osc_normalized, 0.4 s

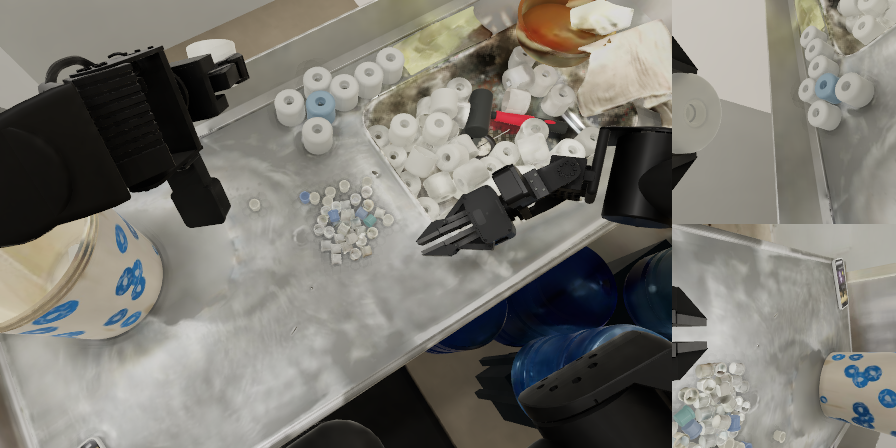R 256 -299 233, 17 85 -50, 98 -19 0, 12. L 543 -127 445, 60 -49 -63, 45 86 -24, 55. Camera 170 -73 880, 28 -17 -94, -52 -85 0

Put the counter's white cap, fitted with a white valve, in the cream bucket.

[0.000, 0.000, 0.000, 0.000, 0.000, 0.000, 0.80, 0.118, 0.236, 0.120, 0.176, -0.036, -0.170, 0.26]
